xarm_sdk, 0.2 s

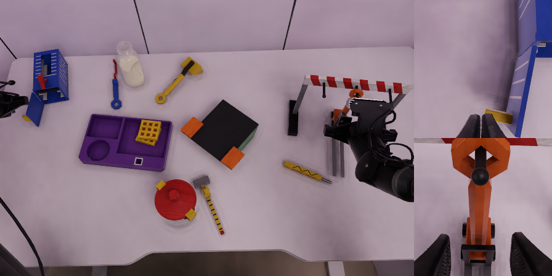R 394 -309 123, 81 -12 -57, -14 -99 1, 35. L 456 510 100, 44 8 -90, 18 -98 0, 0. Camera -6 7 850, 44 2 -90, -1 -100 -3
right.set_servo_cartesian([393.5, -308.7, 123.3, 179.5, -55.2, -7.5])
right.set_gripper_position(301)
left.set_servo_cartesian([456.2, 510.3, 99.8, -179.9, -26.4, 10.1])
left.set_gripper_position(0)

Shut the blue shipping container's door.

right.set_servo_cartesian([390.8, -307.6, 121.4, 179.5, -54.7, -7.6])
right.set_gripper_position(307)
left.set_servo_cartesian([466.0, 514.4, 100.2, -180.1, -27.6, 10.3])
